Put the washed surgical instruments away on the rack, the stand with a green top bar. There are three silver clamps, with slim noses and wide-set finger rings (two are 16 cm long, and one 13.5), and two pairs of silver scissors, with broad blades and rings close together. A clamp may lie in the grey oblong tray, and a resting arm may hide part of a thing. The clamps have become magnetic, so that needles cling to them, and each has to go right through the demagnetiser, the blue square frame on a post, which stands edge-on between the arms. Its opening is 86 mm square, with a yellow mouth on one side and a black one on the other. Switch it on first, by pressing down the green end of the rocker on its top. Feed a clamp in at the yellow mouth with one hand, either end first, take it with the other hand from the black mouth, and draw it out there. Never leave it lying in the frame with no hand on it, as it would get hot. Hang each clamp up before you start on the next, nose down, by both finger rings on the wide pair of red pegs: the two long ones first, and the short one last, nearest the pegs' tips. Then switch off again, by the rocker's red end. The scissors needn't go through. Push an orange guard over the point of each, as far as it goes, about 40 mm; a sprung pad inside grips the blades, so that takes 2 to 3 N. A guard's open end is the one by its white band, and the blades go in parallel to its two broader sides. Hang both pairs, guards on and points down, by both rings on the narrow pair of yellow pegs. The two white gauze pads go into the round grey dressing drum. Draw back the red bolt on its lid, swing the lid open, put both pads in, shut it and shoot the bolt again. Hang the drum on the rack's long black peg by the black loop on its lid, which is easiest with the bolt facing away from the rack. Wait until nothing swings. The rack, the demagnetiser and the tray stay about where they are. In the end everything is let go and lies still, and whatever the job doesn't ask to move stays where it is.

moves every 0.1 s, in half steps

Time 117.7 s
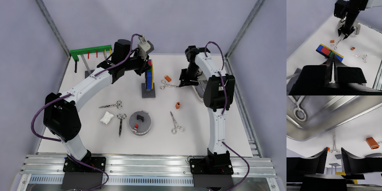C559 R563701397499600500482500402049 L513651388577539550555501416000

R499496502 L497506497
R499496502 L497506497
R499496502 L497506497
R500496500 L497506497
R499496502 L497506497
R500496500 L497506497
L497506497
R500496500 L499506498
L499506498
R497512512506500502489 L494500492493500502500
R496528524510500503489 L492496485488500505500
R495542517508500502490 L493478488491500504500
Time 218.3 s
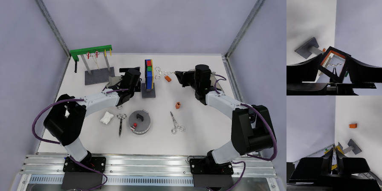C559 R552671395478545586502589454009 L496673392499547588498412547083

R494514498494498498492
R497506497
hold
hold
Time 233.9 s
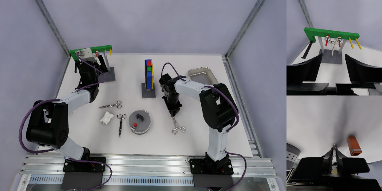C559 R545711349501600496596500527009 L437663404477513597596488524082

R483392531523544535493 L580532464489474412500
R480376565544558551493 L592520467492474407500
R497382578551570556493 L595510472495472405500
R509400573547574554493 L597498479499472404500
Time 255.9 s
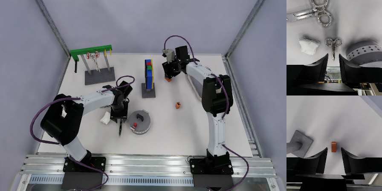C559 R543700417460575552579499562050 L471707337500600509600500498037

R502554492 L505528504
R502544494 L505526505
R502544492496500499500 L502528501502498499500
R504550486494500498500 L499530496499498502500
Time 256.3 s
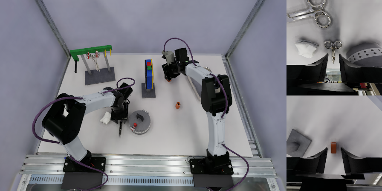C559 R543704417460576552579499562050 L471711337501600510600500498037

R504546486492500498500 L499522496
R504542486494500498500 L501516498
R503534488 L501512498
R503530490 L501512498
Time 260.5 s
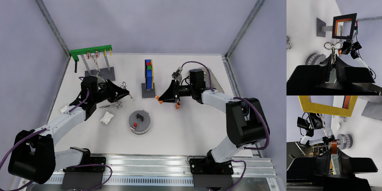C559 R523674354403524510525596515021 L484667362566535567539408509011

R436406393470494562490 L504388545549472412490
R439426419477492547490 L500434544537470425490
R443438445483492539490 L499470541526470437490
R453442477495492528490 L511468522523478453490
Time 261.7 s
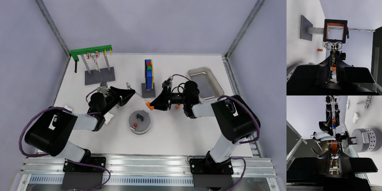C559 R512668344400503502503600495021 L491670364563507577503400507011

R496466501513502506490 L494450498517498490490
R498472501512502503490 L496454499517498490490
R500482500508502502490 L496458499517498492490
R499494502 L498472499512498495490
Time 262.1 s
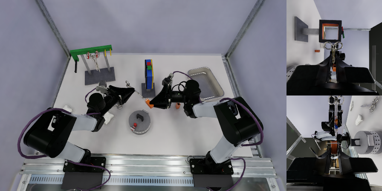C559 R511664344400501503501600501021 L491665364563500578500400501011

R500506500 L498486499505500497490
R500508500 L500494500
R500508500
R500508500 L500506500
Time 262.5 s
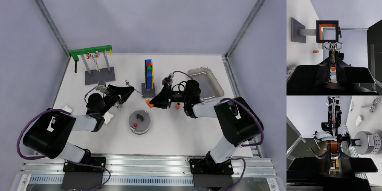C559 R511663344400501503501600502021 L490663364562498578498400498011

R500508500 L500506500
R500508500 L500506500
R500508500 L500506500
R500508500 L502506501
R500506500 L502506501
R500506500 L502506501
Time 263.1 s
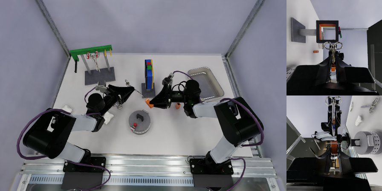C559 R511664344400501503501600502021 L490663364562498578498400498011

R500506500 L500506500
R500504500 L500506500
L502506501
L502504501
L502504501
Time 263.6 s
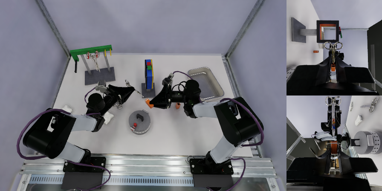C559 R511664344400501503501600501021 L490664364562498578499400499011

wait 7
L505500497
L510500492502504501490
L520500487502506501490
L529500479502510501490
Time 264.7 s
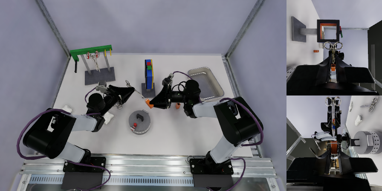C559 R511664344400501503501600501021 L491664363564499577499400499011

L539500471502514501490
L541498470502514501490
L543498466502514501490
L545498463502516501490
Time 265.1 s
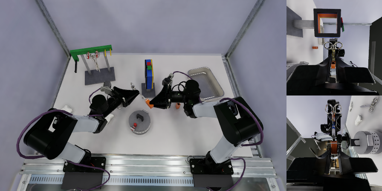C559 R511664344400501503501600501021 L497664359569499573499400499011

L541498466502514501490
L541498464502516501490
L533500470502514501490
R501500504 L526498474502512501490
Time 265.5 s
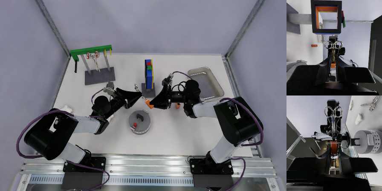C559 R511664343400501502501600501021 L500664357571499571499400500011

L520498481502510501490
L517500484502508501490
L517500484502508501490
L515498483502508501490
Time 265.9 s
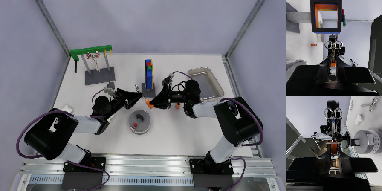C559 R511664343400501502501600501021 L501664356571499570499400500011

L512498487502508501490
L511498489502506501490
L511500489502506501490
L509500490502506501490
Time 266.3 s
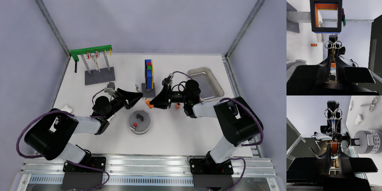C559 R511664343400501502501600501021 L501664356571499570499400500011

L509500490502506501490
L509498490502506501490
L507498489502506501490
L507496489502506501490
L507498491502506501490
L507498491502506501490
L507498489502506501490
L507498491
L507496491
L507498491
L507498491
R499498502500502500519 L507498491
R499498504500502500519 L507498491
R499498504500502500518 L507498491
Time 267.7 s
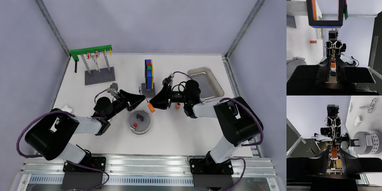C559 R511665345400502505502600501038 L506664351578499563499400499011

R499498496 L486496515501492498490
R501498490500492500500 L472496536501480498490
R501498488499492502500 L471496538499480498490
R501498490500492500500 L477496531499482498490
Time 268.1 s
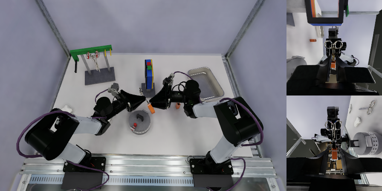C559 R511665345400502506502600500038 L505664352577499563500400499011

R520504474498490499500 L486496521501488498490
R540508459498488499500 L492496512501492498490
R577538453500496477507 L496496505
R609560451506506456507 L499498502
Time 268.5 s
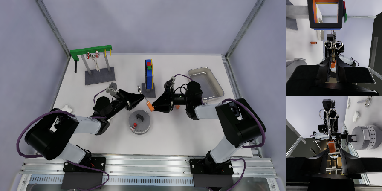C559 R516668341400506503506600498042 L503664354574499567499400499011

R625564460510518432512 L500498500
R633582455507524413507
R639590470511532401518 L489530509497494520490
R654584484521540392514 L478562519495488542490
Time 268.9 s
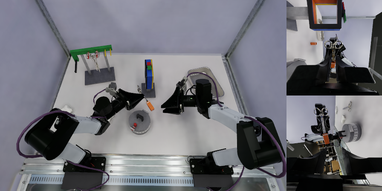C559 R529672341405527515528596504059 L503665354573500568501400499011

R670574486530542384517 L451566543501474563490
R674564486536540383508 L430550560512464578490
R662560484531534388512 L417514577525458582490
R643560485524532399507 L412492586534456582490
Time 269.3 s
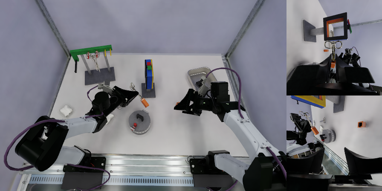C559 R548675342430558542567574511073 L495670361561514578526404496011

R638556490520534406512 L412492586533456584490
R640544495522538411507 L410494585533456584490
R635538493523538415506 L410496579531456585490
R629542490522540419500 L410490577529454585490
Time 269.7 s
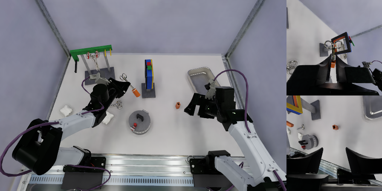C559 R568680341470573562593536503084 L482666376534514593563423489011

R608542486517532430500 L412484578529454583490
R585540484514524440500 L416482579529452583490
R563530490513518454500 L417478577532452581490
R547524494510512463500 L419464577535452578490
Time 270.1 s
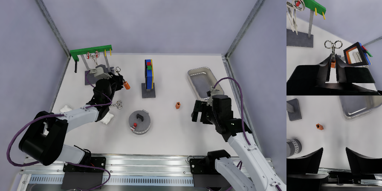C559 R577685338495574567599511496084 L471666387509510599588452497011

R534518497509508474500 L424458574535454576490
R525516499507506481500 L428456574536456574490
R518510503506504487500 L440474567528464566490
R514506504505504491500 L451492557519470559490
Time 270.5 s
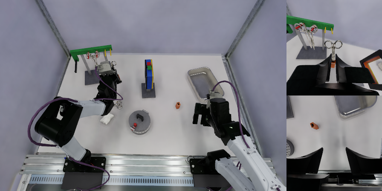C559 R580687337501573569600504494084 L462667398490498599598484510011

R511504507504504493500 L463498552511480544490
R509504507504502493500 L473496553507486533490
R507504504504502495500 L481488555507492521490
R507504504504502495500 L485484556505496514490
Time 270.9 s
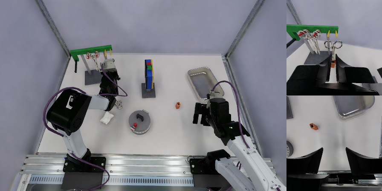C559 R580687337503572569600502494084 L457669406482493598598498518011

R507504504 L489484549504498509490
R505502504 L491482541503498505490
L501488527
L508496517499504504490
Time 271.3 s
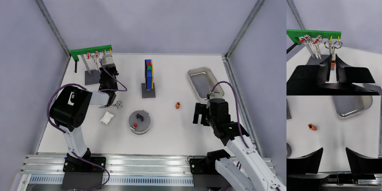C559 R581688338505571570600500493084 L454666411479490597598498521011

L510502509496506505490
L511504507496506505490
L509504507496506505490
L509504507496504505490
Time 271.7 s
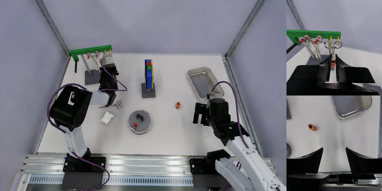C559 R581687338505571570600500493084 L455666411479490597598498520011

L509502507496504505490
L507502506497504503490
L505504504
L502506501
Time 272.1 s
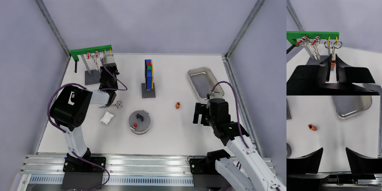C559 R581687338505571570600500493084 L456666412482490598598500518011

L500504500
hold
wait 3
L498506499495498503490
L498514499491500504490
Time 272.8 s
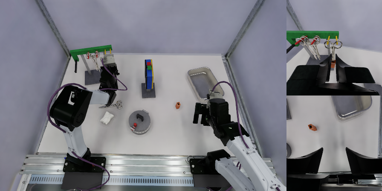C559 R581687338505571570600500493084 L456667412482491598598501518011

L496512501491500504490
L494504500495498503490
L496498501
hold
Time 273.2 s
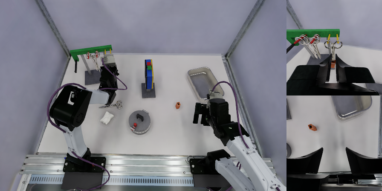C559 R581687338505571570600500493084 L455669412482494598598503519011

hold
L500496500
hold
hold
hold
L501496498
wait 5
L498496514501502498490
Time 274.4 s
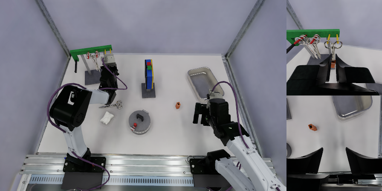C559 R581687338504571570600501493084 L455668412482494598598503519011

L496494530
L495498540
L494510544503502497490
L495530540
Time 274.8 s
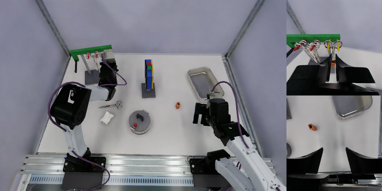C559 R581687338505571570600500493084 L454666417481493598598503520011

L496536538
L497526534
L498516531503502497490
L500510521
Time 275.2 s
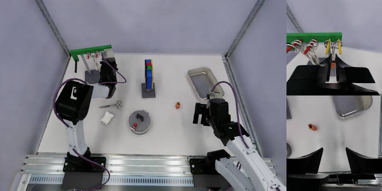C559 R581687338505571570600500493084 L452669422480494598598503520011

L503510513
L504512507
L504510507
L504510507
L504510507
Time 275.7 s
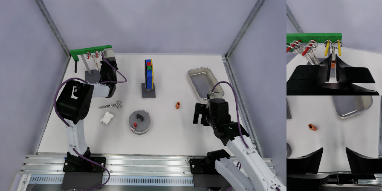C559 R581687338505571570600500493084 L452670423480494598598503520011

L503510505
L501508502
L502506501
L502506499
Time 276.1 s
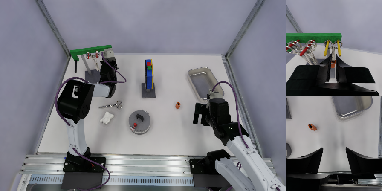C559 R581687338505571570600500493084 L453670424481493598598502519011

L501506498
L501506498
L501506498
L501506498
L501506498
L501506498
L501506498
L501506498498500501514
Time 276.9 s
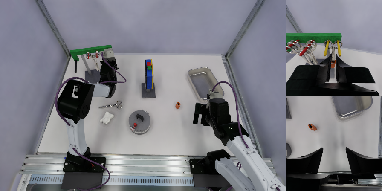C559 R581687338505571570600500493084 L453670424481493598598501519011

L501506498498500501509
L501506498498500501508
L499504498
hold
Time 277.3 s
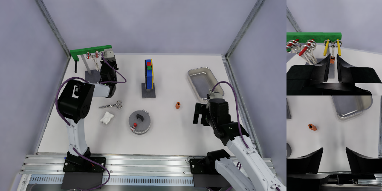C559 R581687338505571570600500493084 L453670424481493598598501519020

hold
hold
L497492481502498499500
L494482463507494498500
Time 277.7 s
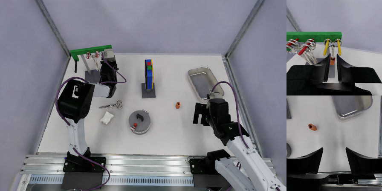C559 R581688338505571570600500493084 L453672423481495598598502519020

L510490432504498499500
L522482413504500499500
L541492403487520511500
L546512407469538523500
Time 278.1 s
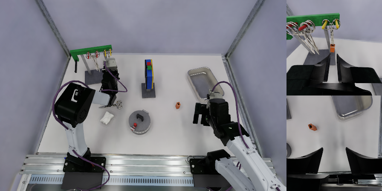C559 R581688338505571570600500493084 L456679410486503599599507514020

L528528412449548534508
L518550412435554542508
L508556409428556544510
L495558403428554544505
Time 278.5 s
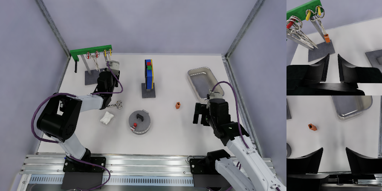C559 R581688338505571570600500493084 L459682398507528596596523487030

L491558398428554544508
L490550400430554545505
L492536407432554544508
L492518417437554541505
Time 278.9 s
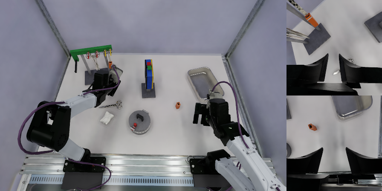C559 R581688338505571570600500493084 L457691385518562576584531455038

L491504421441554540508
L487500420441554540500
L487498420441554540507
L486502422441554540505
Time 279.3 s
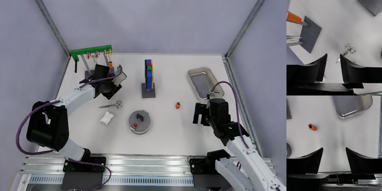C559 R581688338505571570600500493084 L455690376521582553565529430046

L486514422437556541500
L485520419435556542500
L492516425435556542500
L500508434439556539500
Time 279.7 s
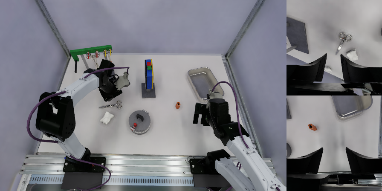C559 R581688338505571570600500493084 L454693369514596524542516410048

L510504457453550535500
L515504477465544530500
L510516486475532522500
L507526489483524516500
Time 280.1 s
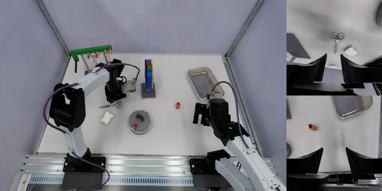C559 R581688338505571570600500493084 L458696367506600507524505403048

L496528484489516511500
L491524481489510509500
L492514483492508508500
L492512483493506509500
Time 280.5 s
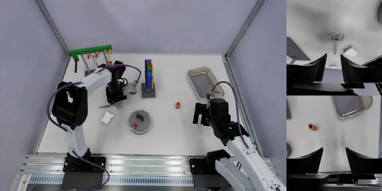C559 R581688338505571570600500493084 L458699367504600503519502402048

L494510486494506507500
L494508486494506507500
L494508486494506507500
L494508486494504507500
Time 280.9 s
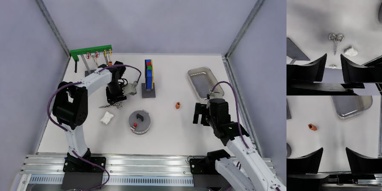C559 R581688338505571570600500493084 L458699366503600502519502402048

L495508486495504505500
L495506488495502505500
L496502491
L496500493
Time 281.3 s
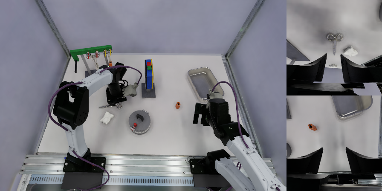C559 R581688338505571570600500493084 L457700365501600501517501401048

L497498495
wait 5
L501498502
hold
hold
hold
hold
L491512504502498515491
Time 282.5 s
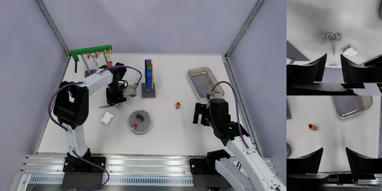C559 R581688338505571570600500493084 L457700365500600500517500401048

L481528507502494530491
L488544505499496535490
L499556502495498534500
L507544506498498524500
